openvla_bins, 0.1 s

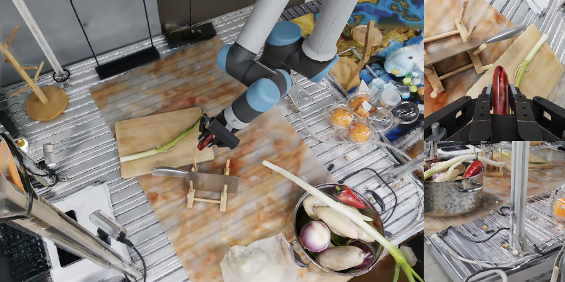R -18 -3 976, -53 41 75, -75 -63 -19, 22. Camera 1036, 4 -46 -89

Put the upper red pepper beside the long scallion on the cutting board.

109 123 137 125 136 141 1
